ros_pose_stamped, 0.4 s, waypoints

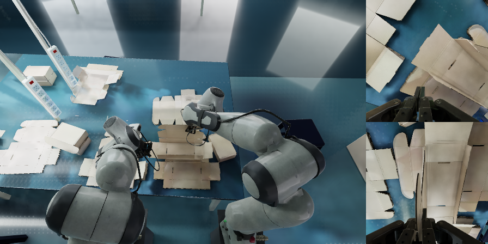R 459 -37 216, 2 33 -94, -100 1 -1, 3. L 334 180 146, 2 -36 -93, 59 -75 30, 3. Camera -138 -7 1170, 56 0 -83, 1 -100 1
right_pose: {position: {x: 0.4591, y: -0.0373, z: 0.2159}, orientation: {x: -0.695, y: 0.699, z: 0.115, w: 0.126}}
right_gripper: {position: 0.0029}
left_pose: {position: {x: 0.3337, y: 0.1800, z: 0.1461}, orientation: {x: 0.934, y: 0.306, z: -0.050, w: 0.178}}
left_gripper: {position: 0.0033}

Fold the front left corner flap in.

right_pose: {position: {x: 0.5009, y: -0.0169, z: 0.2105}, orientation: {x: -0.683, y: 0.710, z: 0.116, w: 0.126}}
right_gripper: {position: 0.0004}
left_pose: {position: {x: 0.3509, y: 0.1824, z: 0.1350}, orientation: {x: 0.954, y: 0.204, z: -0.032, w: 0.218}}
left_gripper: {position: 0.0000}
